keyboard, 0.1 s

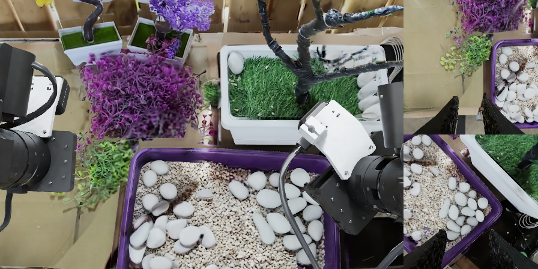R 154 577 238, -29 87 41, 72 -8 69, 48. L -181 566 254, 8 92 38, 100 -5 -7, 27. Camera 762, 0 89 46, 100 0 0

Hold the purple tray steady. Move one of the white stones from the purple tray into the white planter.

R> a15 f17 w2 k2 q7 l3 x1 L> d12 f17 w4 e1 x1
